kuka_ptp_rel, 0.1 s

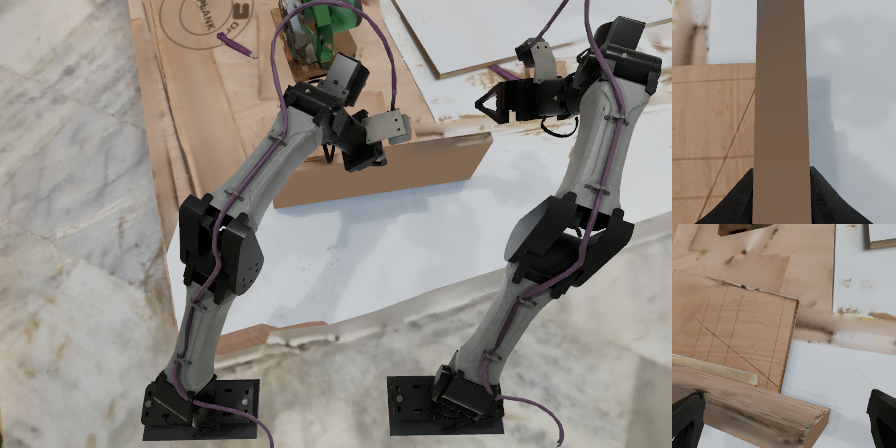R joints -25 131 138 -76 -41 -32, 502 -338 238, 53 48 -70, 37 -87 -32, 86. L joints -31 136 133 -61 27 45, 439 -120 161, 10 -59 -80, -99 -14 -2, 22. Camera 7 -34 829, 40 0 -92, -2 -100 -1

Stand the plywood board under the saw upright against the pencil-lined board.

R: GRIP(86.0)
L: PTP_REL {A1 -0.37, A2 -2.34, A3 -3.71, A4 1.92, A5 -0.47, A6 -0.22}
L: GRIP(0.0)
